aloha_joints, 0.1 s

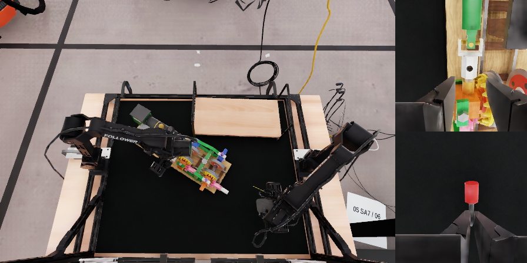R joints 46 90 49 -45 2 44, -184 -275 48, -2 8 -100, 100 4 -2, 3. L joints -2 102 73 -58 -8 -150, 13 126 99, 14 -7 -99, 84 -53 16, 26. Camera -297 6 1043, 41 1 -91, 1 -100 -1
[-0.032, 1.772, 1.272, -1.010, -0.142, -2.610, 0.33, 0.808, 1.577, 0.857, -0.786, 0.035, 0.770, 0.04]

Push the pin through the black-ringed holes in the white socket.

[-0.042, 1.759, 1.268, -0.998, -0.144, -2.613, 0.32, 0.803, 1.569, 0.860, -0.781, 0.049, 0.764, 0.00]
